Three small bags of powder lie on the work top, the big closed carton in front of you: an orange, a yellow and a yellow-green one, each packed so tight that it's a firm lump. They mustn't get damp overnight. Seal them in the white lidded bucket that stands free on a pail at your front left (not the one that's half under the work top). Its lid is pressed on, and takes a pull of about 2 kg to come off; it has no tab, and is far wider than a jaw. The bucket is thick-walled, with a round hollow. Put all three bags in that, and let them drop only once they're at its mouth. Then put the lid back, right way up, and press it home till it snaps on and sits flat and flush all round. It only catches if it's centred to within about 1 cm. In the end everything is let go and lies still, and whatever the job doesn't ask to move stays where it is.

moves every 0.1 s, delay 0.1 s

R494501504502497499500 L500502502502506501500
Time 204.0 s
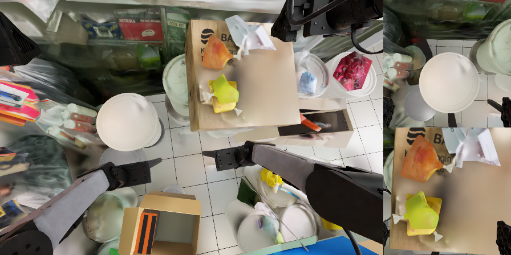C580 R559568319495587548599498515094 L423567298492586551598499517094

R488502508504495498500 L500505504504512503500
R469510512505487497500 L497517500504520505500
R451515514506479496500 L495524495506525506500
R432521512507471496500 L492533487506528506500
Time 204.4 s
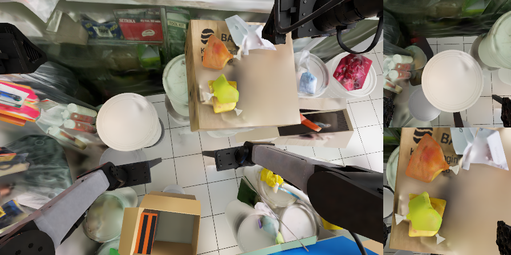C580 R550573321490588546596497527094 L420575297496587549600501506094

R423523510508467496500 L490538484507530507500
R418525508508464496500 L488543483506529507500
R417527508507463497500 L486545482505529507500
R417532509505463496500 L485545483505528507500
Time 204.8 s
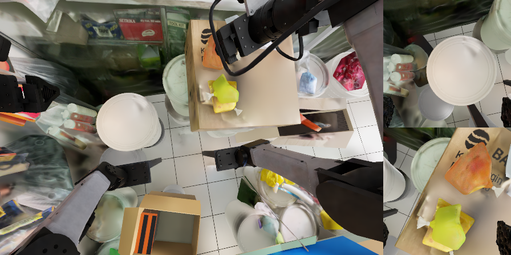C580 R524583321475588541578493562094 L414593288503589546599503486094

R416538508503462496500 L484546482504528507500
R416539505502461496500 L483548483503528507500
R416538502501460496500 L482551483502527507500
R416536500501459497500 L481555482501526506500
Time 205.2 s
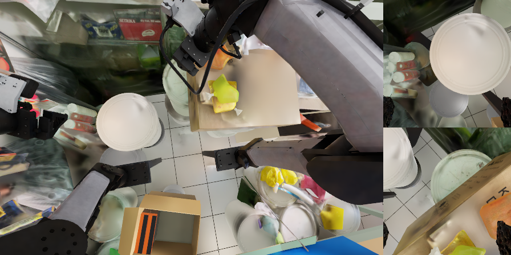C580 R499600321470592526548491588094 L407611279508590542594508466094

R414531501502458500500 L480556481501525505500
R418532501502457501500 L480555483501523505500
R422537500501456501500 L480555485501521504500
R432547500501456501500 L483556487501518504500
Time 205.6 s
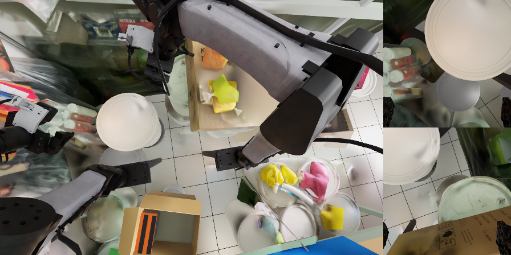C580 R474614322468594511508491599094 L399630272513592538586508450094

R439554498500456501500 L483556487500515504500
R451562498500458500500 L486557488500513504500
R457565499500459501500 L487556490499512503500
R470569498499462501500 L490556492499510503500
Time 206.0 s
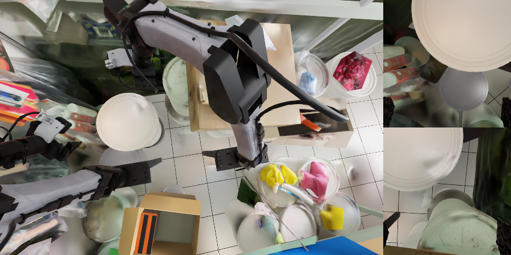C580 R460636324470595497469493595094 L395649267516593534579509440094

R478572498499464500500 L493556494499508502500
R487573496498466500500 L498554495500506501500
R493574495497468499500 L501553496500505499500
R496568493495473499500 L506548496499504497500
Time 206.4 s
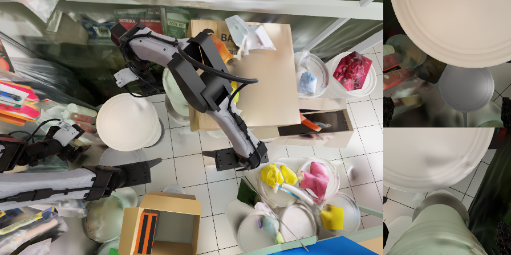C580 R456662326477596488440495580094 L393667266518593532575508435094

R497561494495477499500 L511543495498504495500
R497543494495485499500 L515530495498503494500
R498529494495492499500 L518519494498502492500
R500513491494496499500 L514509496499501494500
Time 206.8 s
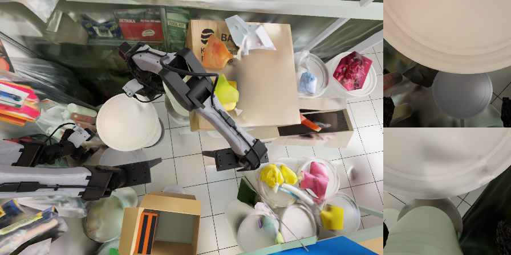C580 R454679327480597485428496569094 L396679265522593529574503433094

R503505490494498499500 L512504497499501494500
R505503487493498498500 L511502497499501495500
R506504486493498498500 L512502497499501494500
R506504486493498498500 L512502497499501494500
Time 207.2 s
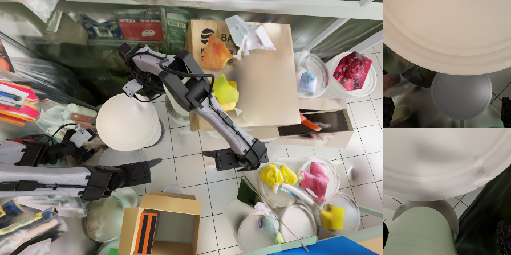C580 R453679328479597485428494569094 L396680264522593529574503433094

R506504486493498498500 L512502497499501494500
R506504487493499498500 L511500497499501495500
R506503490495499498500 L509499498500501495500
R504502493496500498500 L508499498500500496500
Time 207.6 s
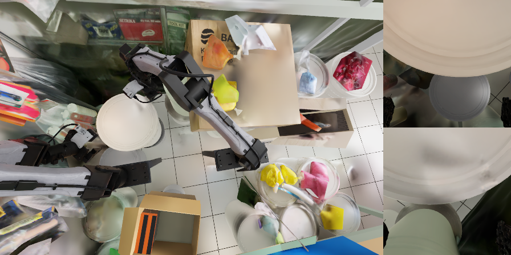C580 R454680326480596481427498568094 L397680264524593528574501432094

R502500497 L506499499500500497500
L504499500
L503499500
hold
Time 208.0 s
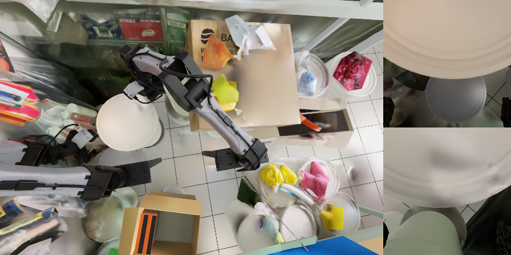C580 R455680324481596479427501568094 L399680263527592528573499432094

hold
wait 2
R504511499501499500500 L504508499
R508522498501498500500 L508516497501498500500
R508533498 L507526497
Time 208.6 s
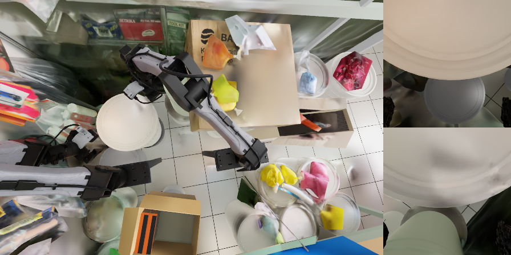C580 R456682324482596478426502568094 L400682263528592527574498432094

R503537500 L502532499
R498540502502499502500 L495534503502499504500
R496539503503499503500 L489535505502499506500
R493533506504499504500 L484532507502499507500
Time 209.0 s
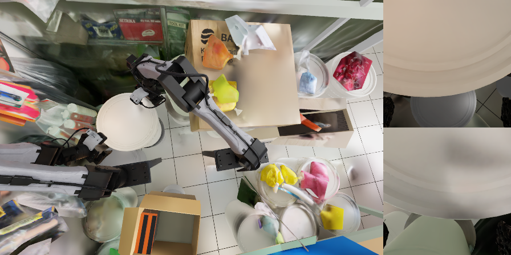C580 R459695321485596475426506567094 L405692261533591526574493433094

R489525509505499505500 L483528508503499508500
R486513509505499505500 L487519508502499507500
R485506508505500505500 L491511509502499506500
R487499505504500504500 L493503510502499505500
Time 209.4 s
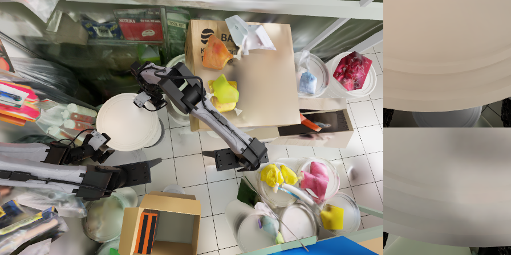C580 R459701321484596476426505567094 L404699262530591527574496433094

R486496502504500504500 L495499511501499504500
R486495500503500503500 L499498511501499503500
R485494499503500503500 L499497511501499503500
R487494500503500503500 L496497509502499504500
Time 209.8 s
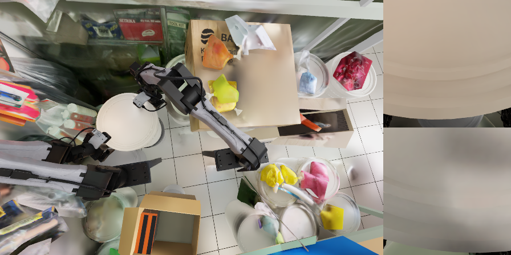C580 R458701320484596476425504566094 L404699264529592527574497433094

R489494503503501503500 L495497507502499504500
R490494504503501503500 L494497506501499504500
R490494505503501503500 L493497506501499504500
R490494505503501503500 L493497506501499504500
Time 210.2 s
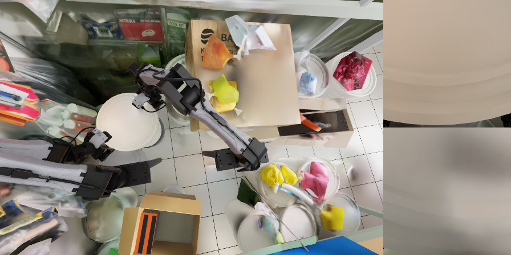C580 R457701320484596476425504566094 L404699264529592527574497433094

R490494505503501503500 L493497506501499504500
R491494505503501503500 L493497505501499503500
R492494504503501503500 L493496504501499503500
R494494503 L493497503501499503500
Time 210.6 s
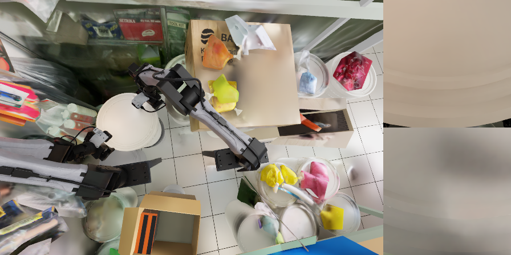C580 R456702320482596478425502566094 L404699265528592528575498434094

R497494502 L495497502
R496491504 L498499501
R496490504
R496491504
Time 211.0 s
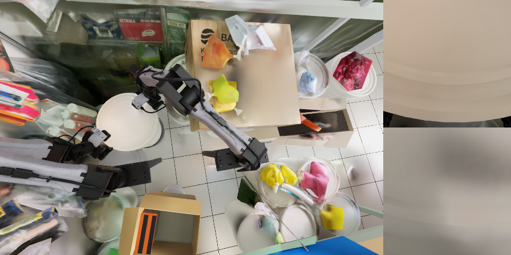C580 R455702320482596478426501567094 L403698265525592529575500434094

R498494503
hold
R502502499
R502503499
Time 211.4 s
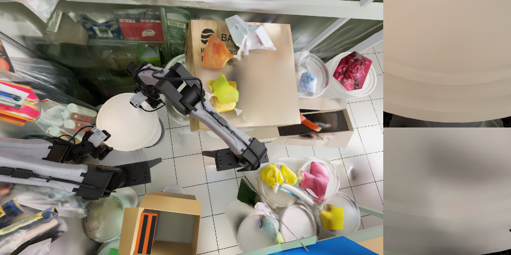C580 R454699321480596479426499567094 L403698265525592529575500434094

R502503499
R502503499
R502503499
R502503499
R502502499
R502502499
R502503499
R499502495 L504500504
R495502491 L508500508
R492502487 L510500511
R490502485 L508500513
R490501487498499501500 L505499509503498498500
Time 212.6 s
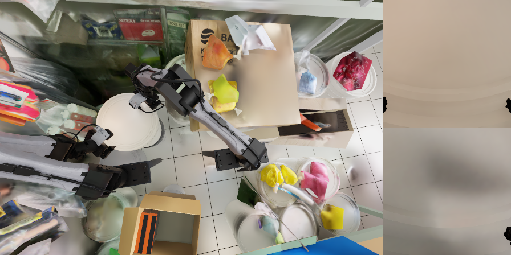C580 R453700320481596480426500568094 L405698267526593527574499433094

R487499484496497504500 L508497506505499495500
R483496479494495506494 L513495508507499492493
R479494473492494508494 L517493510509499490493
R469490458488491512489 L532487515513499483489
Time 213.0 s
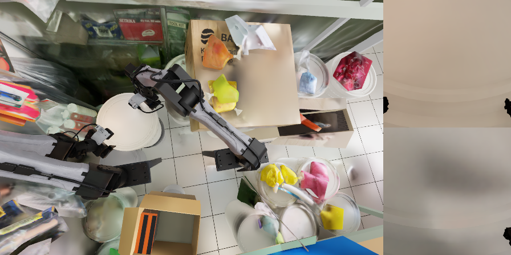C580 R453700320481596480427500569089 L405698267525593527574499433088

R460486444483489515492 L546481521517499476492
R447478421476486521500 L564471528521498467500
R434470398469482526500 L581461534526496458500
R435465399470482526500 L579456534526496459500
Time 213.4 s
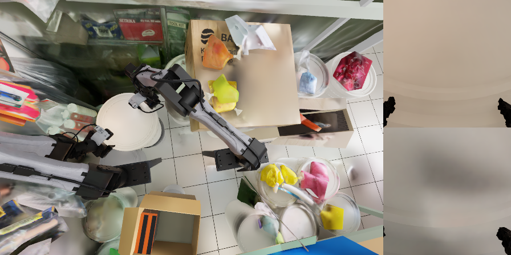C580 R453700320481596480427500569083 L405698267526593527574499433082

R436459401470483525500 L578450534526496459500
R436454401470483525500 L578445533525496460500
R437449401470483525500 L578442533525496460500
R436444401470483525500 L578440533525496460500
R436440401470482525500 L577441533525496459500
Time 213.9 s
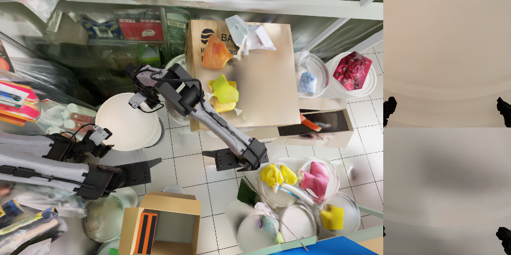C580 R453698320481596481427499569083 L405693267525593528574500433081

R437441400470482525500 L577445533524496459500
R440443398469482524500 L580447530523497458500
R441444397469482523500 L581446529523497458500
R441443397469482523500 L580446529523496459500
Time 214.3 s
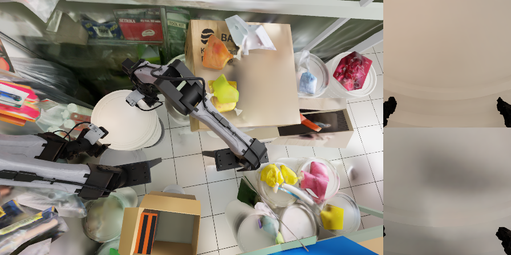C580 R452692321479596481428498569083 L404687268525592529574502433081

R451457413474484520500 L571461524519497465500
R462470428479487516500 L562476519515499471500
R477482438483491512500 L557490514512500476500
R489490449487494510500 L550498509509502482500
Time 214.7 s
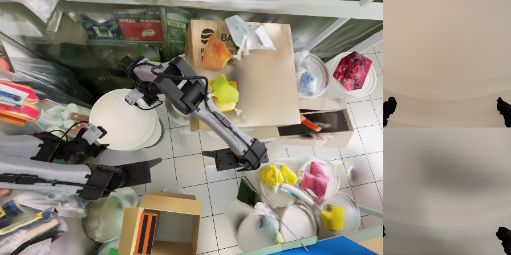C580 R454689320480596481428499569083 L405685267526592529574501432081

R498492450489496510495 L552502507507504486495
R504493453492498510495 L551506507506505490495
R509492456494499511495 L551507507505506492495
R509492460495500512500 L549507507505506493500
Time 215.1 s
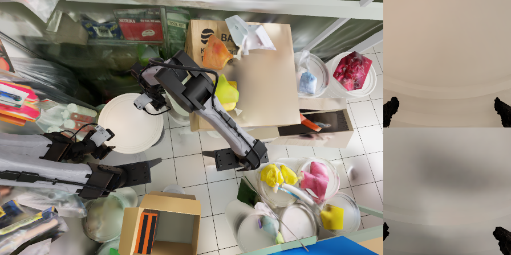C580 R468692313484597481433504574077 L415687264528593522568497427077

R504492463496500515500 L546508507506505494500
R500493466496499516500 L545509507506504494500
R493494470496498517500 L540511508506503493500
R486495475496497517500 L535511510506502493500
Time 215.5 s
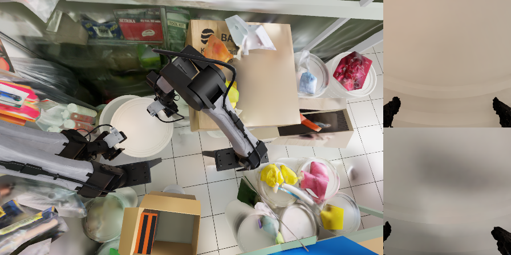C580 R482695307485597483440505580076 L424690262527595517561497421076

R477495479496495518500 L528510511507500492500
R472494481496494518500 L526510510507498491500
R469495483496493516500 L522510509507497491500
R471497484495493514500 L519510508506497491500
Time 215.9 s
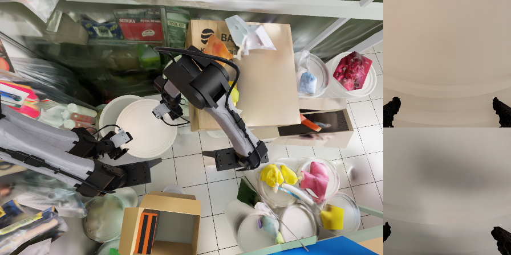C580 R485698306482597486443502582076 L426694263524596516559499419075

R474499485495493512500 L516509507505498492500
R478502486496493510500 L513508507504498493500
R484504489497494508500 L509507505503498495500
R490505491498495505500 L506506503501498496500
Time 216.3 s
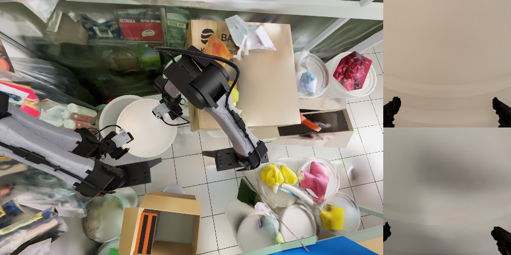C580 R484698307481597487442500582076 L426697264522596518559501420075

R499507496498496503500 L500506497500498498500
R508508500498496501500 L492506493499498499500
R511506505498496500500 L487504488
R514505509498496500500 L484503484
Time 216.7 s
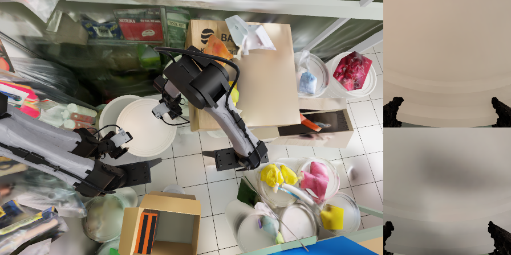C580 R484698307480597487440498580076 L422697264521596520562503421075

R511496508498497500504 L491493485498500497505
R507488504497497500500 L496484489498502497505
R503489499497497499500 L500486493498503498500
R500489499498497500500 L506492492497503497500
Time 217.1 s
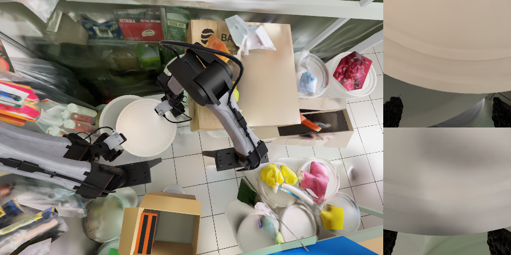C580 R487697310481597486440500580079 L416693263518596522563506422079

R497490501 L513499489496502495500
R497491502 L513501489496501495500
R497492503 L509501490497501496500
R497492503 L508501491497501496500
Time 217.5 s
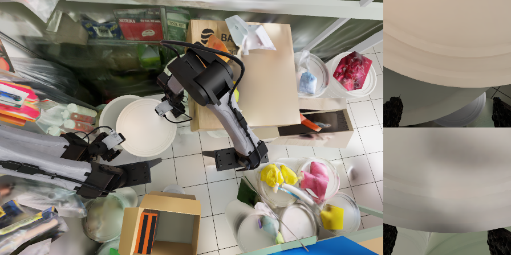C580 R487697309482597486439500579079 L418693262520596520562503422079

R497493502 L507501492497501497500
R497495501 L505501494498500498500
R499498500 L503502496
L502502497
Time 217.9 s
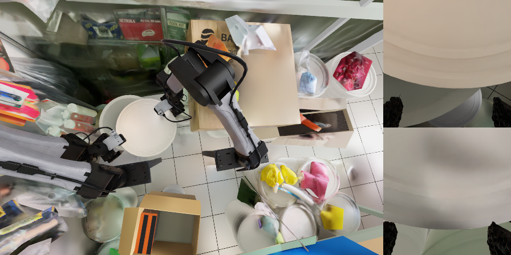C580 R486695310481597485438500578079 L419693261522596519562501421079

L502502497
L502502498
L502502498
L502501498
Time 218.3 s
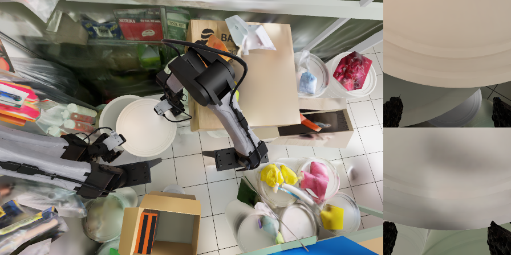C580 R486695310481597485437500578079 L419693260523596519562501421079

hold
hold
hold
hold
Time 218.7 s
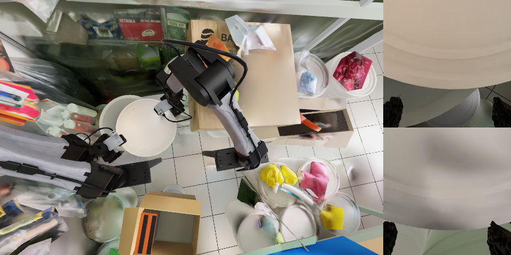C580 R486695310481597485437500578079 L420693260523596518562500421079

hold
R505494497498502498500 L510493496496499494500
R508487494497504495500 L520486491493497488500
R511466491496506493500 L525467491490495483500
R513447491496508491500 L521451496490494483500
R514429491497509490500 L513435506491493484500
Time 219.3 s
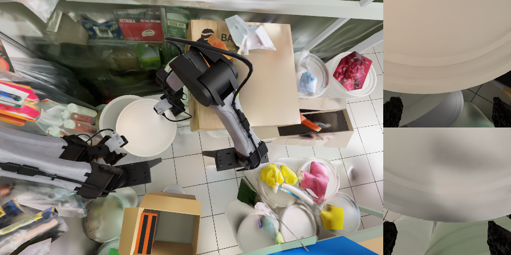C580 R486686309482597483440503580079 L425687257533594512564487424079

R517421489497510488500 L513428510491491483500
R520421487497510487500 L517424517491486481495
R520421488497510486500 L520423524492482480495
R518421494499510487500 L532427531492479476494
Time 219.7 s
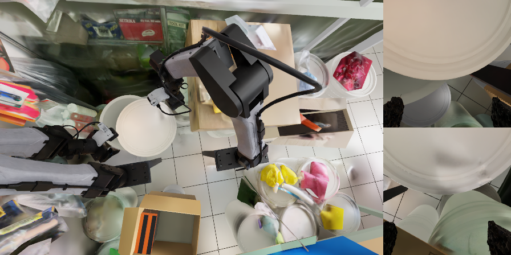C580 R487659310484598485447504585079 L424667263540591509568477431075

R517419498501509488500 L540432537493476474500
R525422506503509490500 L550441540493476472495
R533426513504509491500 L554447542494475472500
R547439525506509492500 L557451543495475471500
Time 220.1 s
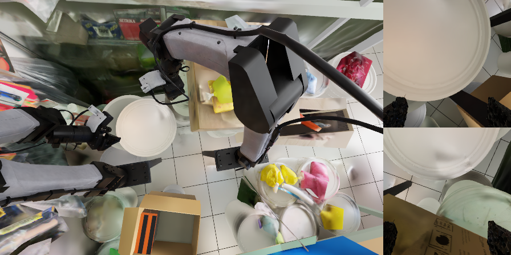C580 R488631314485598491454501589079 L436652273557582510572457445069

R558450536508510493500 L557452544495474470500
R569467541508510493500 L557452547495474470494
R573478542508509493500 L557451550495475469494
R575485542507508493500 L557450554497475469495
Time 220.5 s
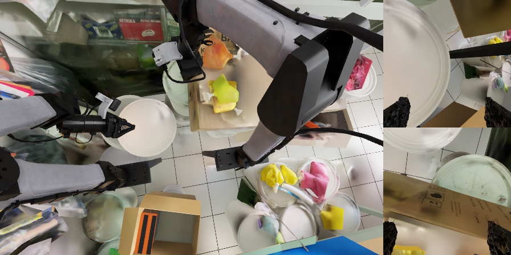C580 R510617329486599501470495595079 L457641283574565515566432468063

R575488542507508493500 L556449558499475469500
R572491544509507494500 L558444559502477469495
R570496545509506494500 L559438561506479469500
R564508545509505494500 L561434556511482469500
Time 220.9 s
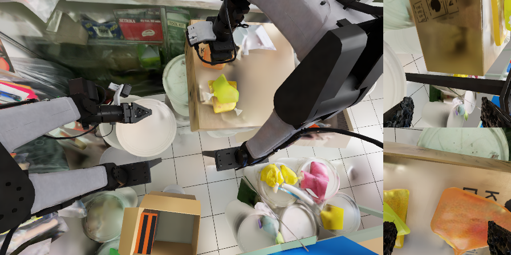C580 R531614340488599508481490598079 L473635292582551526556418485058

R559520548508504495500 L563430551515484469500
R547536542505502495500 L566437542515487470500
R538545536503502495500 L571442535515488471500
R525539524501501496500 L572458528512490475494
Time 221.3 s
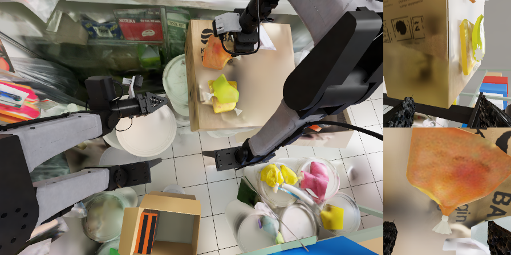C580 R548619350490599512488487598079 L488628299586537535542410491058

R517533513499501496500 L573473522507491478494
R510526507498500496500 L567480518506493482500
R506523504498500496500 L557483518507494485500
R506521504498500496500 L537478519510495488500
